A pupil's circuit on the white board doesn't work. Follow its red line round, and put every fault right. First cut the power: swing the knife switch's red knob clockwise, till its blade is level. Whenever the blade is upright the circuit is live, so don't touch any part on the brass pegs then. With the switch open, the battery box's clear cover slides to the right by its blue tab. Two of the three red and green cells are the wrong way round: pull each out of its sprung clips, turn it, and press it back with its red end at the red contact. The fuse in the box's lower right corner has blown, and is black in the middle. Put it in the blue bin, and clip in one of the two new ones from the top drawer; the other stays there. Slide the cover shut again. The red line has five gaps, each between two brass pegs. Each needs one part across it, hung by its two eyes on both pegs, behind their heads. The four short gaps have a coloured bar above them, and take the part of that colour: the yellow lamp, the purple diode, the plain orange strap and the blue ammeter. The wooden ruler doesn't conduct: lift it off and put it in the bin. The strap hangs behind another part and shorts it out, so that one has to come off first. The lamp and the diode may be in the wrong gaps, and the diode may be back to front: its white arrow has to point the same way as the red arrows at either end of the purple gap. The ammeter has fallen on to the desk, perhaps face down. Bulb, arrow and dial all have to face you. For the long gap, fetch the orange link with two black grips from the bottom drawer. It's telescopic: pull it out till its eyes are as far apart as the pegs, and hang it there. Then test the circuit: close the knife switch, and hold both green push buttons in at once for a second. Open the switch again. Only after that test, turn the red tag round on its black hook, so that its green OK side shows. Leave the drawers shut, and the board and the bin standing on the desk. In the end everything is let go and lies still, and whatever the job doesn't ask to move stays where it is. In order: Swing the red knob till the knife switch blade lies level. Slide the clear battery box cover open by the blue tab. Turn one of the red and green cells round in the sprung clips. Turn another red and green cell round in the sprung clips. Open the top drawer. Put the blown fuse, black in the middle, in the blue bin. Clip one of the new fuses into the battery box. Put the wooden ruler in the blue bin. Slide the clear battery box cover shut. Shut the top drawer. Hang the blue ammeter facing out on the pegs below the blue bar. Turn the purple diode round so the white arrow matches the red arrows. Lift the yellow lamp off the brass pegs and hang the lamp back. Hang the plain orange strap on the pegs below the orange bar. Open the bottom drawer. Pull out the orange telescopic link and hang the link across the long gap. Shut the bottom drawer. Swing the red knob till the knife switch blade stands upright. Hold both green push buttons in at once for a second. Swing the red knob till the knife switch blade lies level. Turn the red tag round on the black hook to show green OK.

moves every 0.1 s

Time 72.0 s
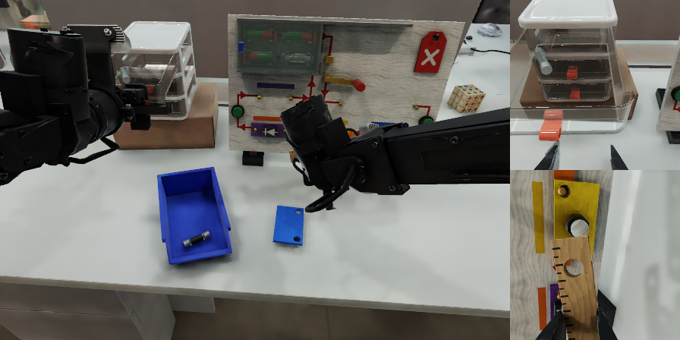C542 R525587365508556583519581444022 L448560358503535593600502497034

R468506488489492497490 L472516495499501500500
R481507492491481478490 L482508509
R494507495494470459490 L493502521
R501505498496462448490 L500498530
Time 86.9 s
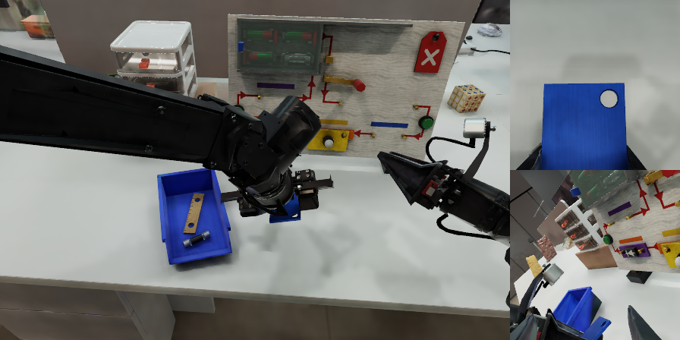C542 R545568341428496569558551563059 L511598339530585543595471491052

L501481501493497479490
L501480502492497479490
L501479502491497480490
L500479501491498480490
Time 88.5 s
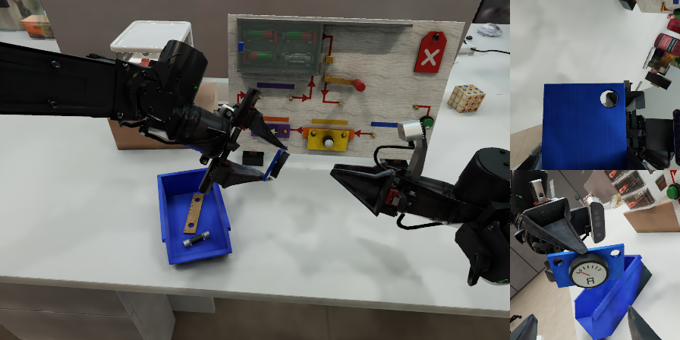C542 R525573337407496538530554579059 L506574342584553509546420539052

R488501500499496500500 L503492498498502494490
R488501502 L503495498499502497490
R488502503499499500500 L503496498500502497490
R490503504 L502496498
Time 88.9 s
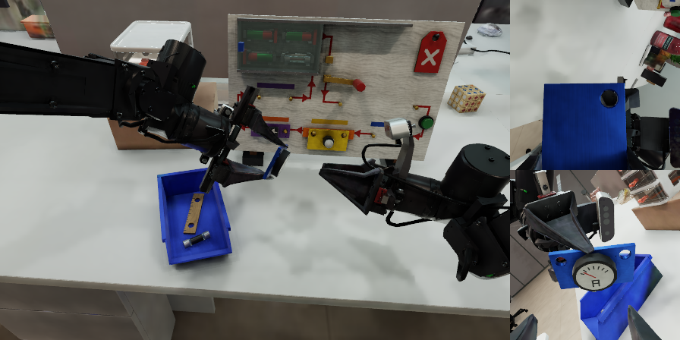C542 R521572337406496534527553580059 L506574342585551508545420539052

R492503504499500500500 L502496498
R492503504 L502497499
R492502504499500499500 L501498499
R492502504
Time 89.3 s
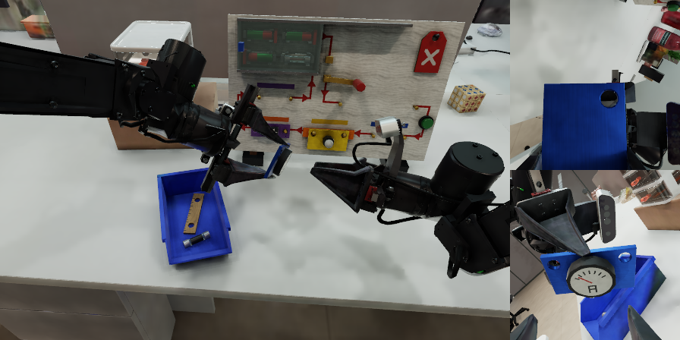C542 R518573338406496533526554580059 L506573342587550507544419539052

R495502503
R498502502
R500502502
R500502502
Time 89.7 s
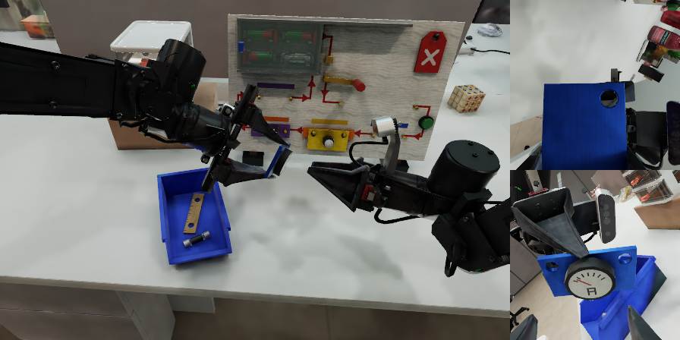C542 R517573339406497533526554580059 L506573342587549507543419539052

R499502502
R499501502
R500501501
R500501500
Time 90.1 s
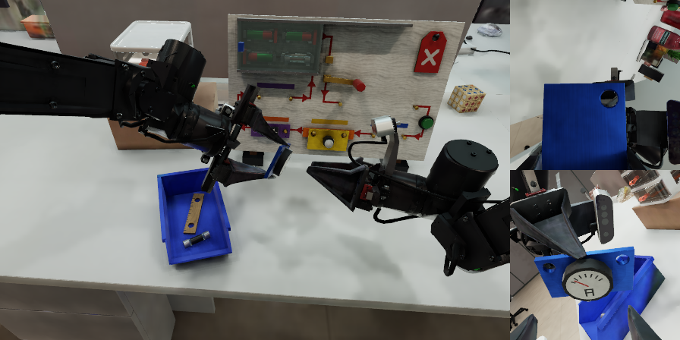C542 R517573339406497534527554580059 L506573342587549507543419539052

hold
R491501503
R485501505500499500500
R486501504
R489500504
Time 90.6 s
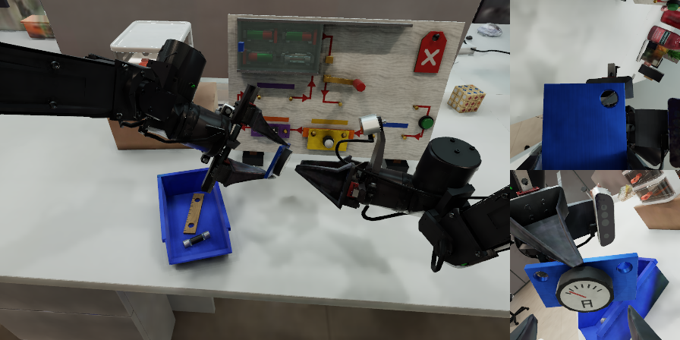C542 R512573341406497533526554580059 L506573342587549507543419539052

R490500504
R490500503
R493500503
R493500502
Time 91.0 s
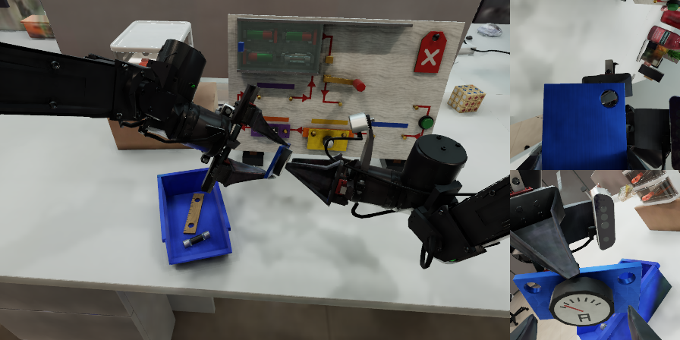C542 R509573342406497533526554580059 L506573342587549507543419539052

R493499502
R492499502
R493499503
R496500502500500501473
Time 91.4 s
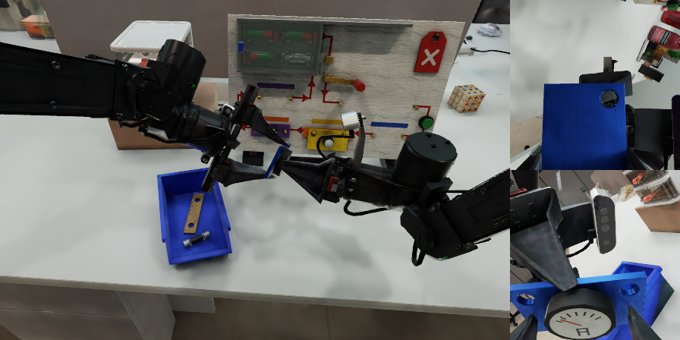C542 R507574343406497533527554580054 L506573342587549507543419539052

R498500500500500501473
R500498500500500501484
R501498501500501500489
R500498501500501500489
R500499501500501500489
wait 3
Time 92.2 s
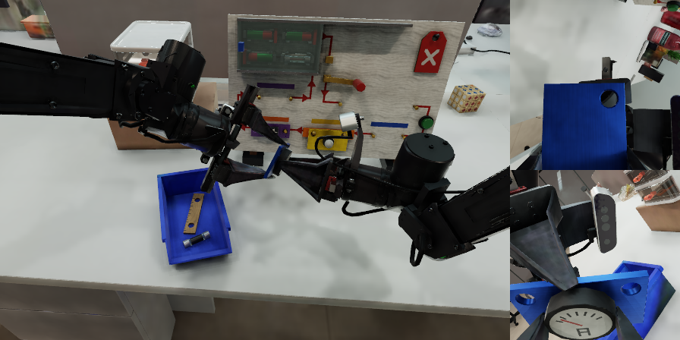C542 R506574343406497533526554580044 L506573342587550507543419539052

hold
hold
L500500500500500500516
L500500500500500500516
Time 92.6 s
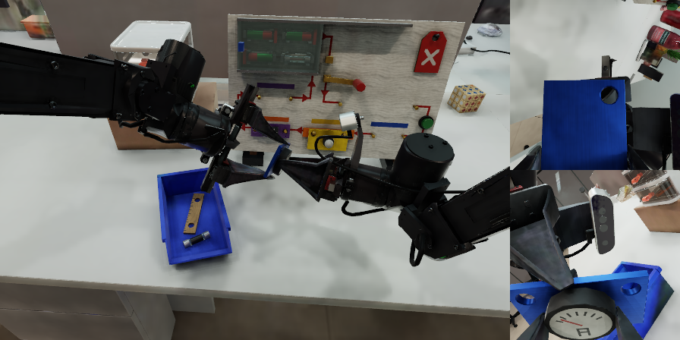C542 R506574343406497534527554580044 L506573342587549507543419539055

L500500501500500501512
R500498496 L499502502
R500498496 L499503501
R500499498 L499504501
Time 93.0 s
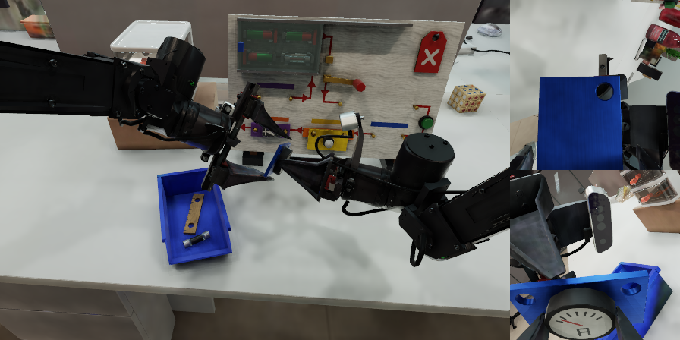C542 R506574343406497534527554579044 L506572342587549507543418539067

L499503501
R505500498 L486496499
R510500497 L474487497
R509500498 L477486497
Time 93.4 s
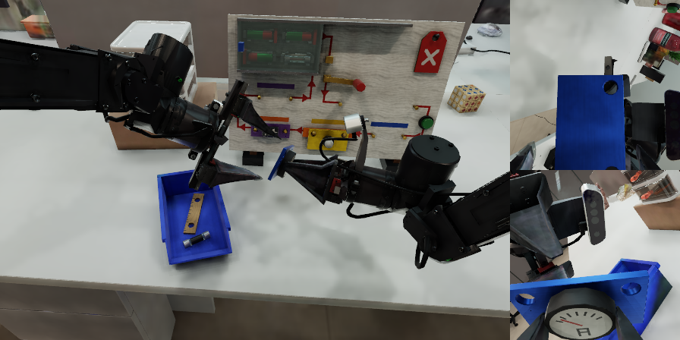C542 R508574342406498534527554579044 L501570342586551508544419539067

R515502505500506496490 L487492504503494500469
R523506512499513492490 L492500510504487501469
R528510517499518489490 L495505519506481501481
R529514519498519488490 L500507523507479501500
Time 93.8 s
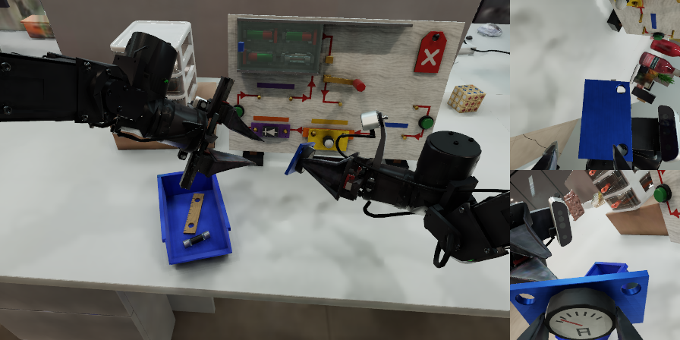C542 R517575346412506548544552574044 L498572345582551524539418542036

R529514519498519487490 L503508525508478501500
R529514518498518487490 L503508525508478501500
R529514518498518487490 L503507526509477501500
R529514517498518487490 L503507526508477501500
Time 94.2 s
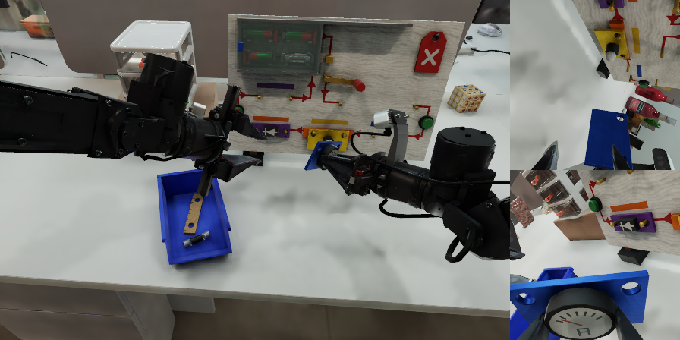C542 R527579353428520566567545559044 L500576353571550549531415543036

R530513517498518487490 L502509526508477500500
R530513517497518487490 L500510525508477500500
R530513517497518487490 L500509525509478500500
R530511518498518487490 L501508525509478500500
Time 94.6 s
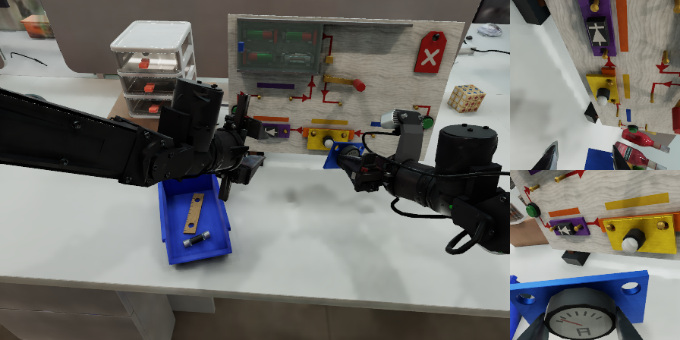C542 R538584358449533579585534541044 L502581361555546570522412541036

R530510517498517487490 L500508525510477499500
R531509517498517487490 L500508524510477499500
R531509517497517487490 L500505524511477499500
R531509517497518487490 L500504524511478498500
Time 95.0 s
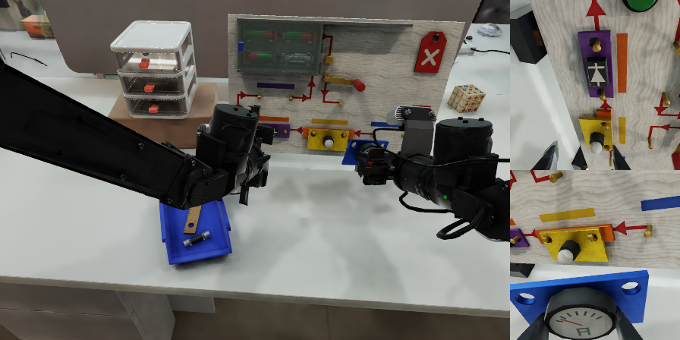C542 R549587365472541587596521521044 L503586369534538586514407536036

R531512517496518487490 L499505525511478498500
R532513516496518486490 L498506526510477498500
R527511516497515488490 L499505526508483499500
R522509515498512491490 L498503524505489499500
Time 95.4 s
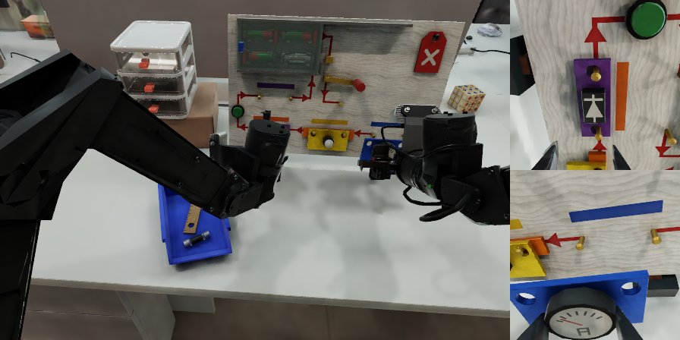C542 R559591370496547588600507501044 L505590378514529595507404528036

R517507513498509493490 L498502522504493499500
R513505510498507494490 L497501517503495499500
R508504510499504496490 L497501509502497499500
R505504510499502498490 L497498504
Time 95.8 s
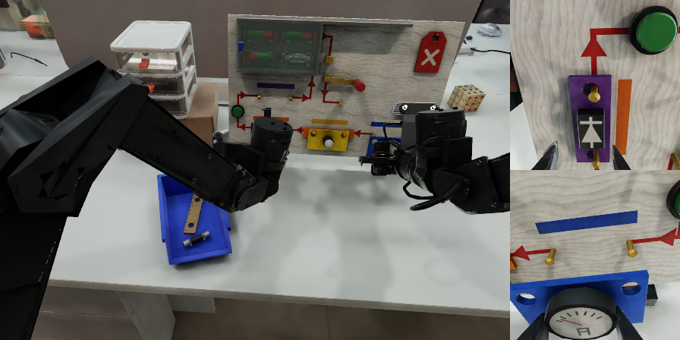C542 R563593374505549587600501494044 L505591383510527596505404527036

R503503509 L498497502
R503502509 L498497501
R502503508500501499490 L498498501
R501504508 L498498501
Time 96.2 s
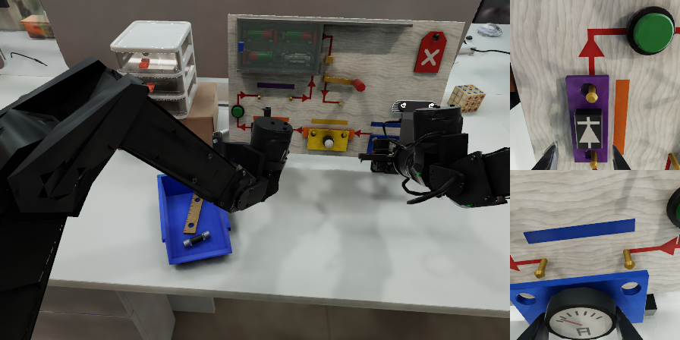C542 R564594377506549587600501493044 L505591383510526596504404526036

R501503508 L498499501
R501500506
R501499504
R501499503
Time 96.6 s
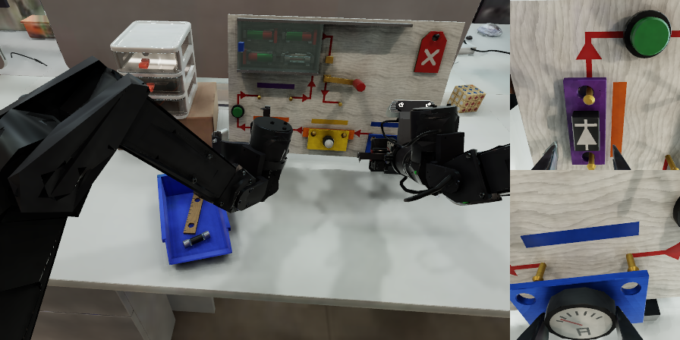C542 R564595379506549587600501493044 L504591383509526596504403525036

R501500502
hold
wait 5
R502500501
R504500501
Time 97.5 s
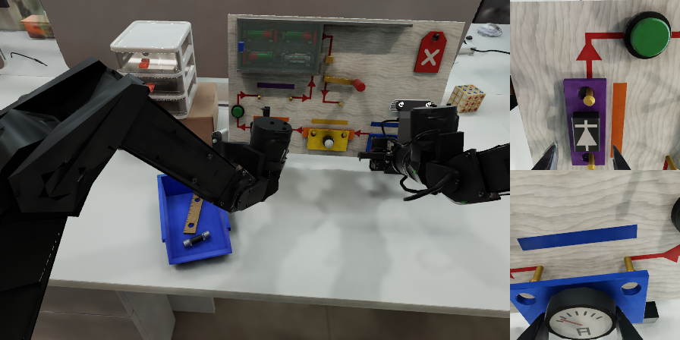C542 R564595379507549587600500492044 L504591383509526596504403525036

R504500502501501500490
R501500503
R500501504
R500501505
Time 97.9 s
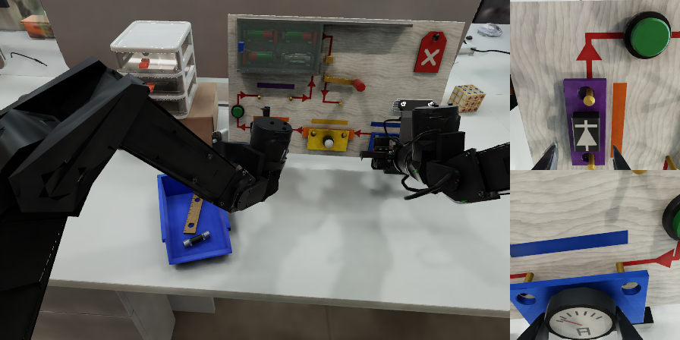C542 R566595380508548587600500491044 L504591383509526596504403525036

R500501503
hold
hold
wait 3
R500501503
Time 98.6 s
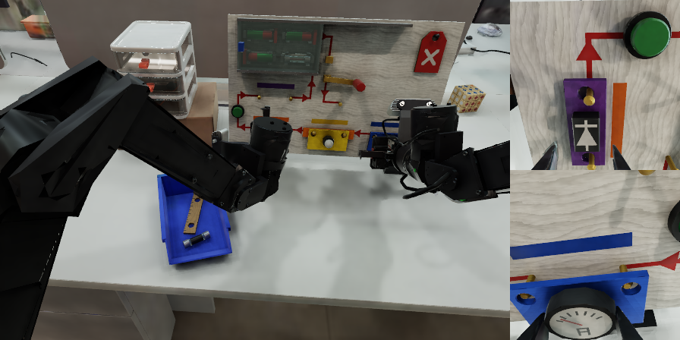C542 R565595381508548587600500491044 L504591383509526596504403525036

R500502506
R500502505
R499501504
R498501506
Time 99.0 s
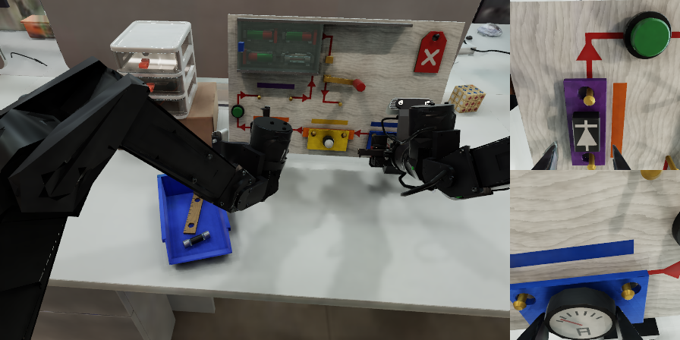C542 R566596383508548587600500491044 L504591383509526596504403525036

R499501504
R499502501
hold
hold
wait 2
